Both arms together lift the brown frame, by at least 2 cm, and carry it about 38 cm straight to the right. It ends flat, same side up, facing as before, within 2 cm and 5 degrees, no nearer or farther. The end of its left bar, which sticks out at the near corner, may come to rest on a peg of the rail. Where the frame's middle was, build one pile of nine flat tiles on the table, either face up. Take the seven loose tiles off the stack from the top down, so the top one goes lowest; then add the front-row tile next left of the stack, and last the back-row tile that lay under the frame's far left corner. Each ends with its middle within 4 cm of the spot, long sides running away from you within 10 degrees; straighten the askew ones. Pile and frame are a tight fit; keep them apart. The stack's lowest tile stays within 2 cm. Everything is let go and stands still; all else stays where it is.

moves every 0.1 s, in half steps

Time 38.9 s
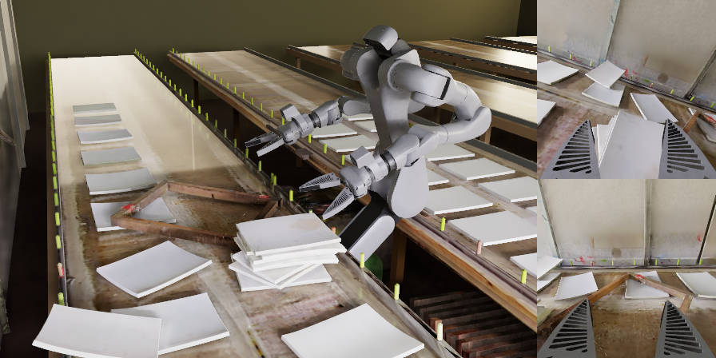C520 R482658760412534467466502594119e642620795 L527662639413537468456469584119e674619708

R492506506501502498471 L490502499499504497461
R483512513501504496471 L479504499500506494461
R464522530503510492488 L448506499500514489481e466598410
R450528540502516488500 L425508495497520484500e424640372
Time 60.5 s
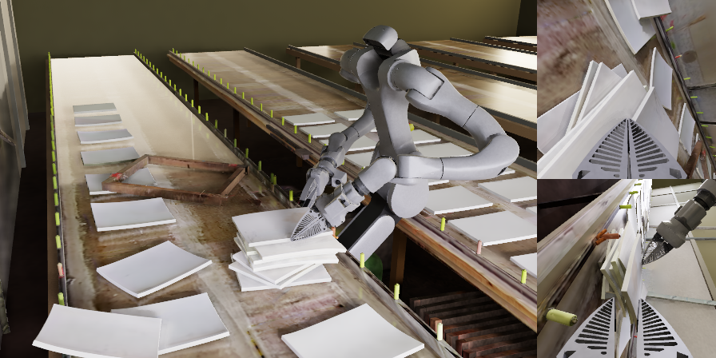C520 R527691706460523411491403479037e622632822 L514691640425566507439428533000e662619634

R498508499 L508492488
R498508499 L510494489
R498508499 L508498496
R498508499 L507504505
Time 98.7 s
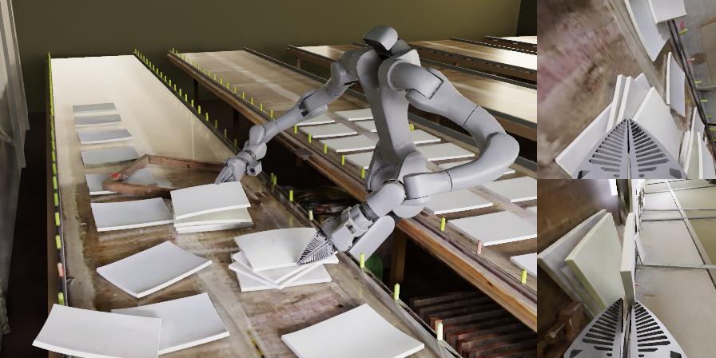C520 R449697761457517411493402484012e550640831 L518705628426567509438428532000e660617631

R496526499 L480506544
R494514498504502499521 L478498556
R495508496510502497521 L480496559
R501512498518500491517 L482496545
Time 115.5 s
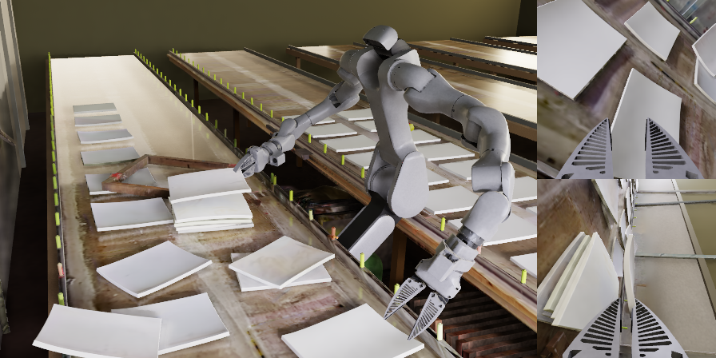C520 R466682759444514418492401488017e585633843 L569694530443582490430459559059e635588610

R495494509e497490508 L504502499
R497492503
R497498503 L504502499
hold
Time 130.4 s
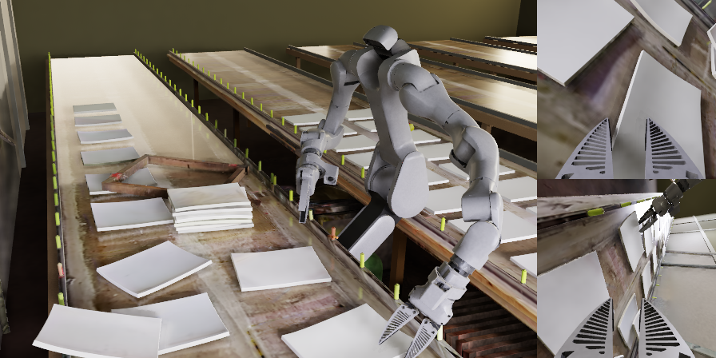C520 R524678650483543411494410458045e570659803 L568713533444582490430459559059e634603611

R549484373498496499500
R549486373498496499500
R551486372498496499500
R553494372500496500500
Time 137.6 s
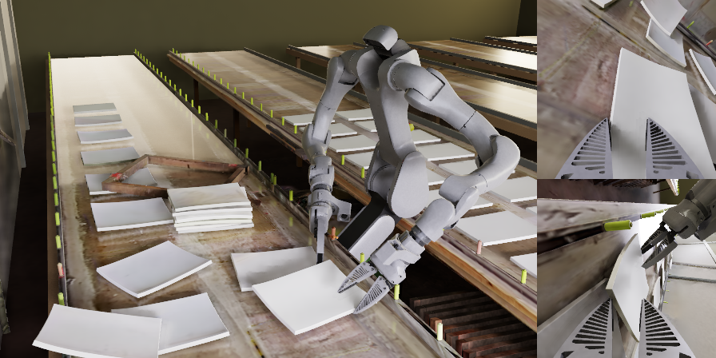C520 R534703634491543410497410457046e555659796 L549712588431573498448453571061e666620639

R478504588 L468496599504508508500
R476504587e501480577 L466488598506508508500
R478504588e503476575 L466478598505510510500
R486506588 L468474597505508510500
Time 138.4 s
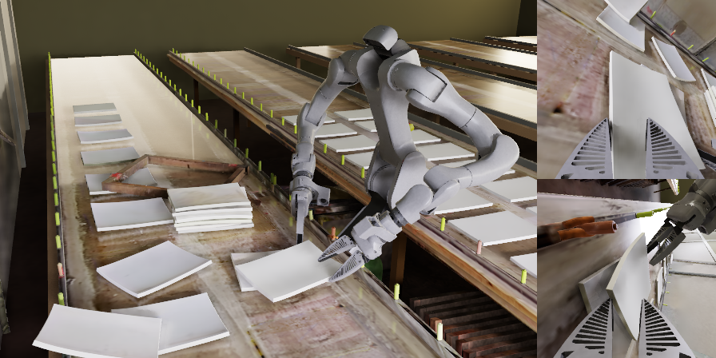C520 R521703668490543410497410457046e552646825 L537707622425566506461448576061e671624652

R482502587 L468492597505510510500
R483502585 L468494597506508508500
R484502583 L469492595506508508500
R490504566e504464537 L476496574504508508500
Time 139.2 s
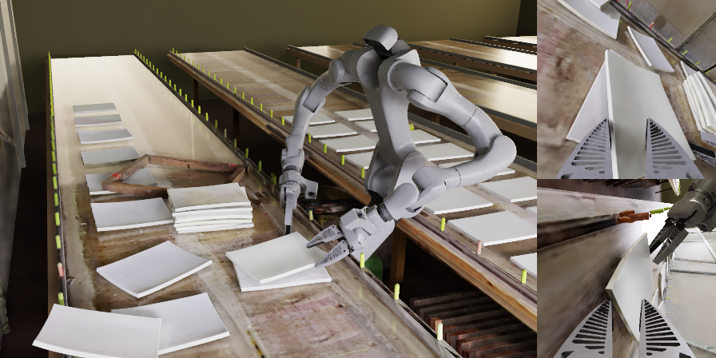C520 R514706689491543410497410457046e551634838 L530708643421561513469444577061e672626657

R507498515 L506502494
R507480517 L504500495
R502464513498498499500
R484464498496500501500
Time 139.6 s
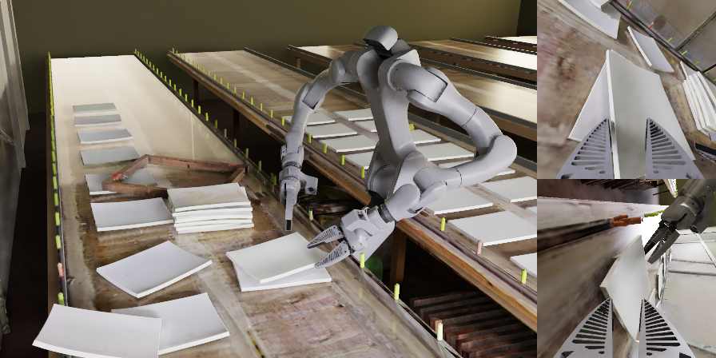C520 R514702691491542410497409458046e551632840 L530708642421560513470444577061e672626657

R467470486493502502500
R443482469489502502500e497538467
R425494455485504501500e495558447
R446520462487504500500
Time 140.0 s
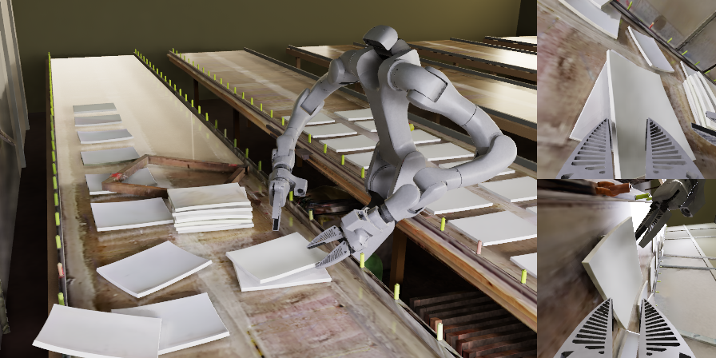C520 R501700685488535407497406466046e550638834 L530708642421560513470444577061e672626657

R461532472489502500500
R484546484494500500500
R497552490
R504540489
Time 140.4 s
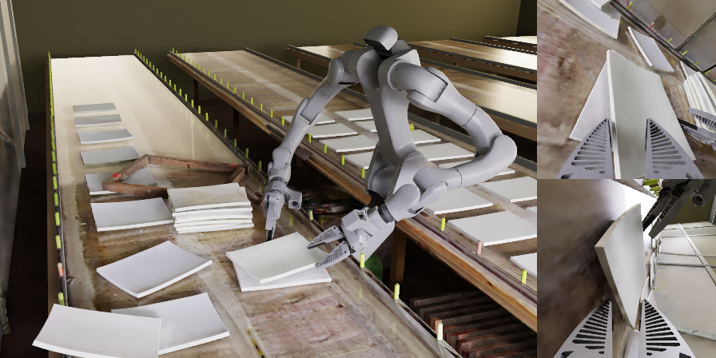C520 R498708683487531406497405469046e550644827 L530708642421560513470444577061e672626657

R503524486
R503508491
R506502496
R504500499
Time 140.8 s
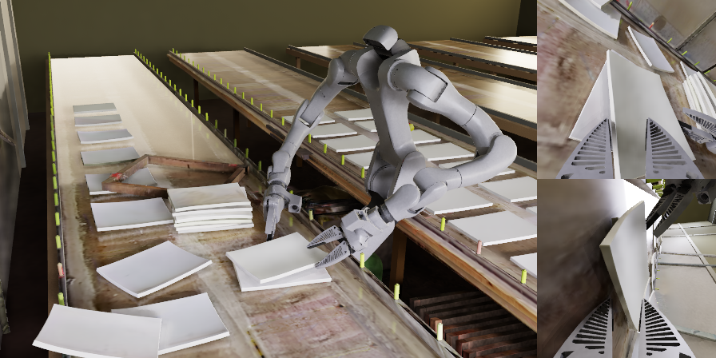C520 R497711681487531406497405469046e550646824 L530708642421560513470444577061e672626657

R504500499
R506500500
R504500499
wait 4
R496500492
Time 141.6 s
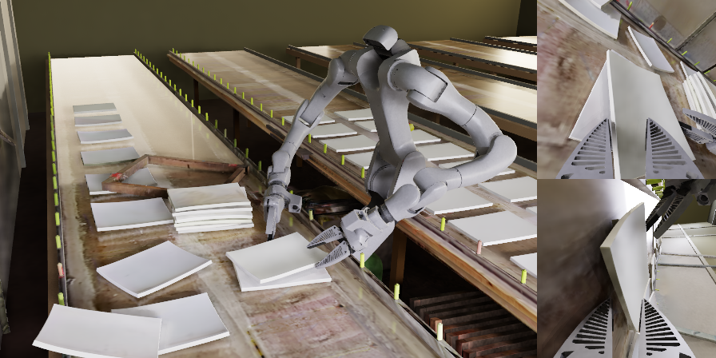C520 R498711681487531406497405469046e549646824 L530708642421560513470444577061e672626657

R491498482
R490500475
R492502470
R495502473
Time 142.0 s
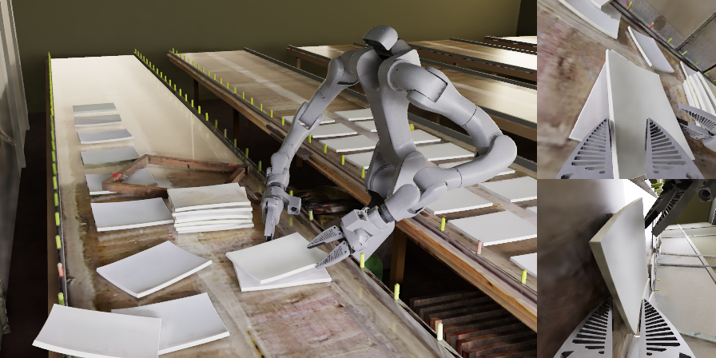C520 R497711676488531406497405469046e548648821 L530708642421560513470444577061e672626657

R494500475
R495500485500500500460
R496498494500500500460
R498498499500500500475 L503498492
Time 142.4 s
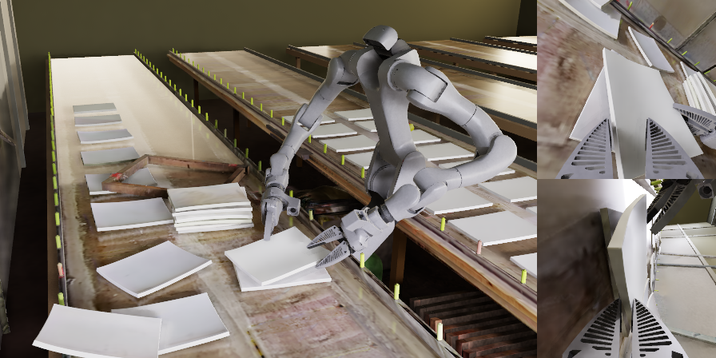C520 R496710673488531406497405470018e548649819 L530708642421560513470444577061e672626657

R500498500500500500483 L506496483
R500488500498500499483 L512486466
R499478502498500499483 L513476456
R495452507496500501490 L503454461
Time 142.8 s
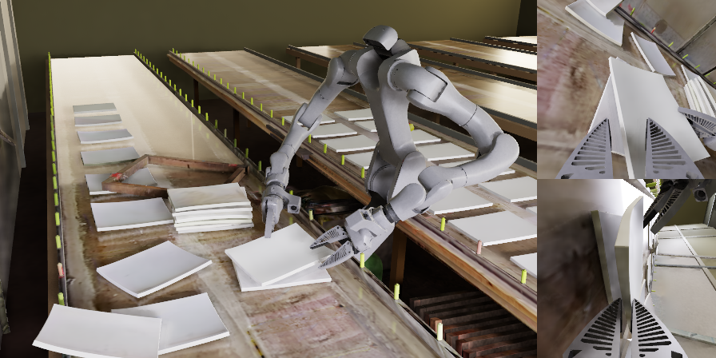C520 R497707672488529405497404471016e548648819 L532705636421560513469444577061e672624655

R492436510493500502485 L493436470
R493426513491500501487 L487432476
R494416511489502500488 L488436479
R497410509489502500488 L491454484
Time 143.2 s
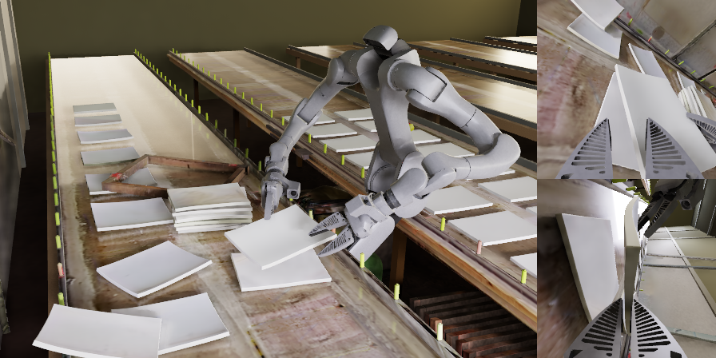C520 R496689673488521403498402479013e547644825 L530690630421560513469443576061e672622651

R492410510489502500488 L495472490
R485422520491502501490 L498488495
R477430528492504504490e505478529 L501498496
R461452550495506502490e507472534 L504504495
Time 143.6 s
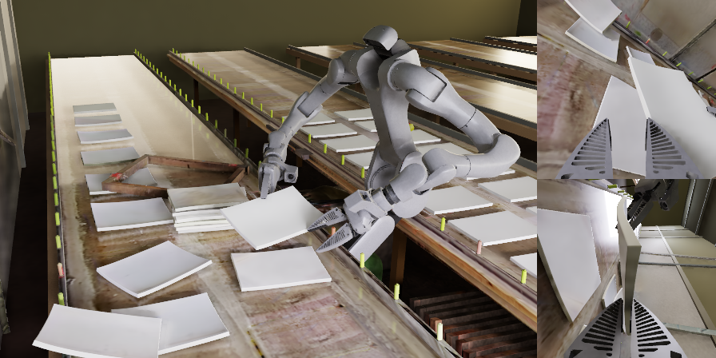C520 R492673677486514402499401486013e547639831 L530687629421560514470443576061e671622650

R459482568496506499490 L503504497e501488490
R444502593501510498490 L501502496e501488490
R428508608503512499490
R426510614502512501490
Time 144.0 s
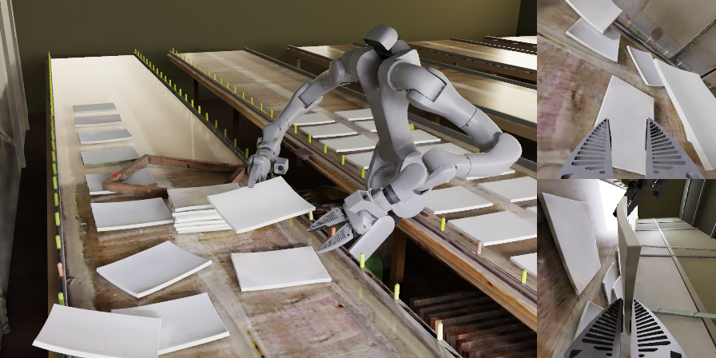C520 R481671695480512403498401488013e547631839 L530688629421560513470444577061e671621649

R424510615502512501490
R424508615504512499490
R423506617504512499490e510472520
R424504615502512501490e511488510
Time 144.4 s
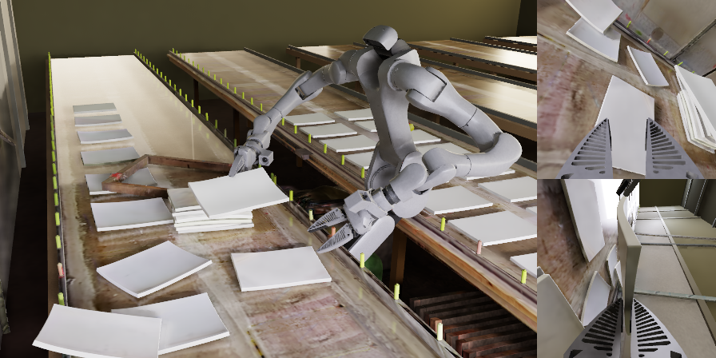C520 R465670717472513405498401487013e547623844 L530688629421560513470444577061e671621649

R436522615501512496490
R431516612501510498490
R422504615502508501490
R421502610502508501490e483526477
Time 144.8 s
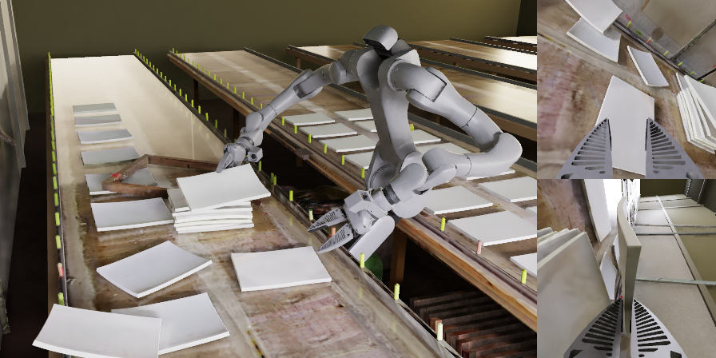C520 R453674737467514407496401487013e546622844 L530688629421560513470444577061e671621649

R421502606500508500490e474538465
R438504586496506499490
R442496569497506501490
R454488545497504503490
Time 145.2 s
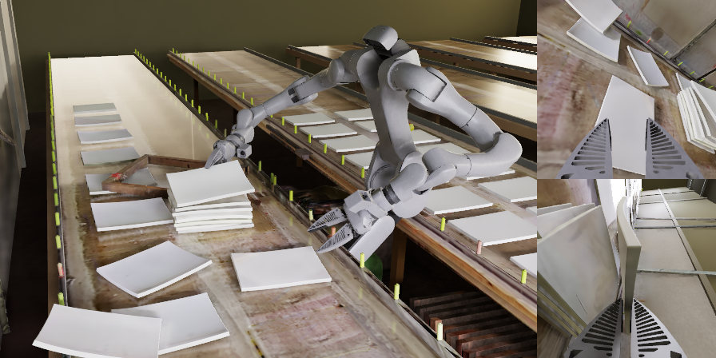C520 R441676756464515408495401486013e541628838 L530688629421560513470444577061e671621649

R469490527
R481488510
R489488502
R496494499
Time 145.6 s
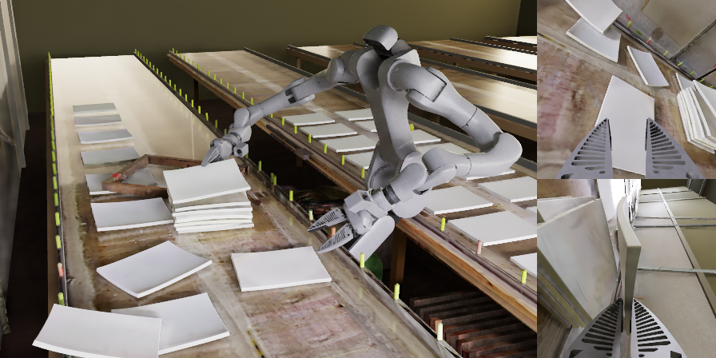C520 R438675760463514408496401486013e537629835 L530688629421560513470444577061e671621648

R498496499
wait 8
R502504505500504500490 L489502500
R507508509 L478506503
R511524517503504499490 L446508504501498498500
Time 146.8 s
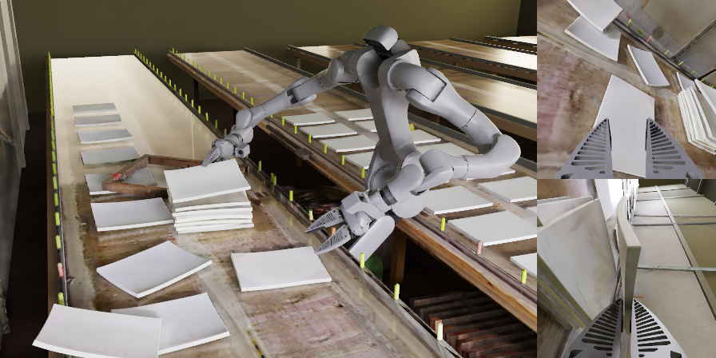C520 R439676760462513409495401488013e539629836 L527690630422561513469443576061e668623646

R505524515 L421510506
R501520509 L392510507497498497500
R498522506 L373512506497496497500
R497516503506502500520 L360504502496496499500
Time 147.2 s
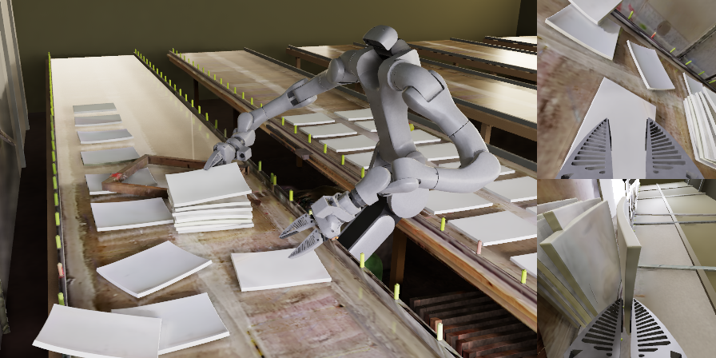C520 R440680761461513409495401488013e540630836 L509695633424564512465444575061e654633639

R497512501511502498520e512498508 L356504500496494499500
R501522504522500493517e515486518 L354502500496494499500
R509538503526500486500 L354500500498494499500
R509534505527498488500 L352498499497494501500
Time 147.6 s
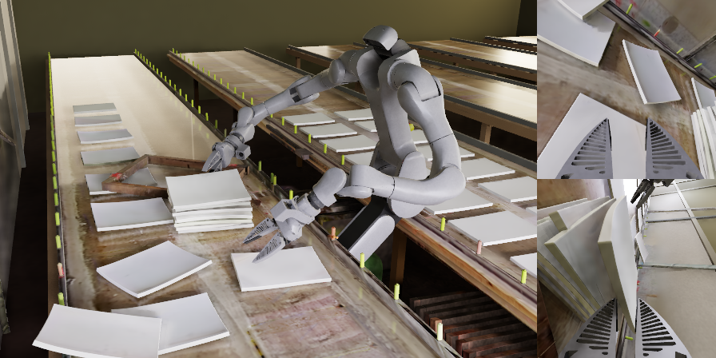C520 R439684761461528412489404475031e542627839 L479701637427568509460447575061e624643632

R504532508525498490500 L352500499498494499500
R495520521517500495500 L354504500496492499500
R490506535508500501500 L352502499496492499500
R489488543e493502495 L367500504498494499500
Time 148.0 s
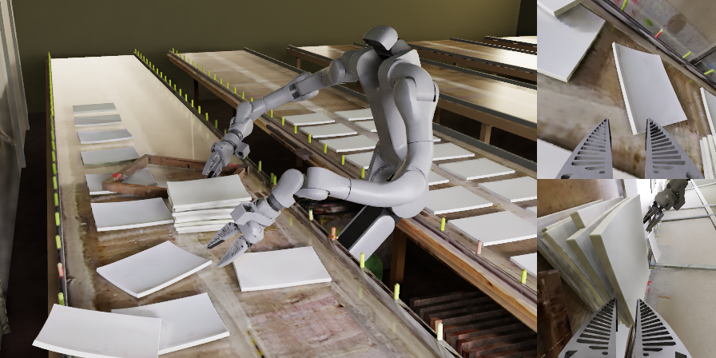C520 R438686765462536415486407466032e542624841 L453706640429571506455449574061e597645633

R494474542e494498498 L381498501498494499500
R502472526501506496500 L416510503
R504470514503512497500 L444520504
R502478494508524496500 L474528502
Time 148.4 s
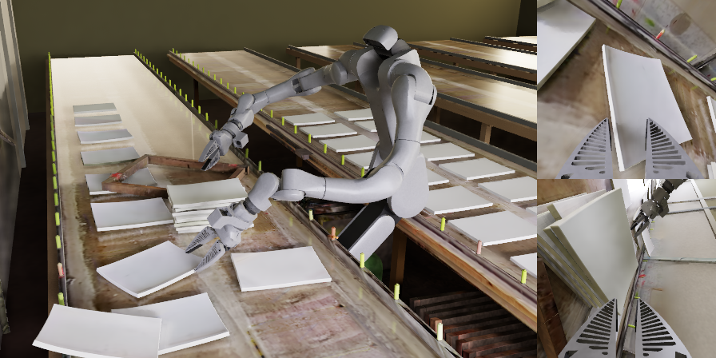C520 R434674768456533417486406470032e546621845 L438710641430571504453450573061e582642635

R504494476509532493500e596478542 L487524500
R513508458508540488500e615522523 L494512498
R516510455505548487500e615542511 L496502499
R513504450503548491500 L494496498
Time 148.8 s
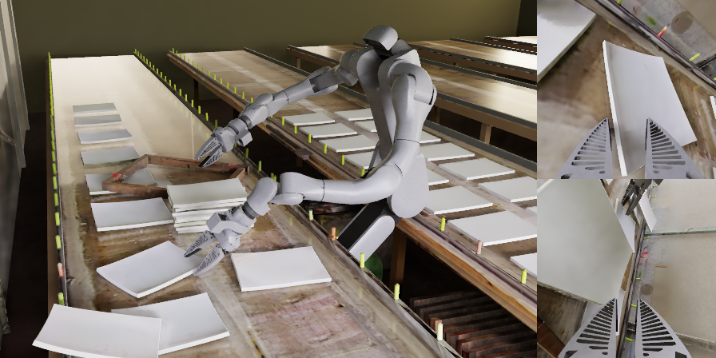C520 R433670759436539434474408471032e562622849 L438713641430571504453450573061e581642635

R498480440502546494500 L496496499
R494474421501544496508 L496496499
R486462406503544499508 L496496499
R480458406504538501505 L496496499
